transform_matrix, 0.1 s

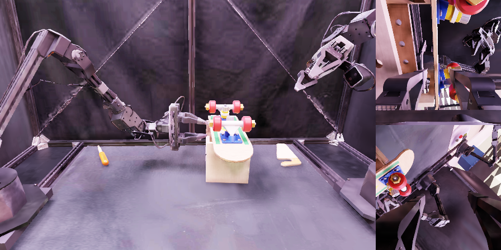R 131 -278 304, -51 69 -51, -75 -7 65, 57. L 245 -34 136, -12 -99 0, -2 1 100, 35. Camera -467 43 409, 94 -4 -34, -4 -100 0
right matrix: -0.412 -0.752 -0.514 0.131 -0.723 -0.073 0.687 -0.278 -0.555 0.655 -0.513 0.304; gripper: 0.057
left matrix: 0.992 -0.017 -0.121 0.245 -0.121 0.006 -0.993 -0.034 0.018 1.000 0.003 0.136; gripper: 0.035

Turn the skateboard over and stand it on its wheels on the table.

right matrix: 0.088 -0.920 -0.382 0.118 -0.806 -0.291 0.515 -0.297 -0.585 0.263 -0.767 0.345
left matrix: 0.997 0.011 -0.078 0.265 -0.078 -0.005 -0.997 -0.033 -0.011 1.000 -0.004 0.129; gripper: 0.034
